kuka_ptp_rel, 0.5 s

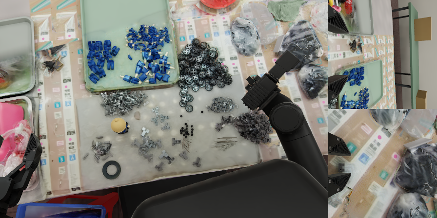R joints 12 -18 2 -112 -76 25 -79, 358 -356 16, 29 -41 -87, -81 -58 0, 34. L joints 0 115 -83 -135 48 -57 38, 292 360 269, 91 -16 -37, -17 -98 0, 78. Camera 157 35 853, 22 -4 -97, -20 -98 0

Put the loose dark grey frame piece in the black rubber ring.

R: PTP_REL {A1 0.46, A2 0.09, A3 -0.07, A4 -0.46, A5 0.38, A6 -0.33, A7 0.48}
R: GRIP(0.0)
L: GRIP(78.4)
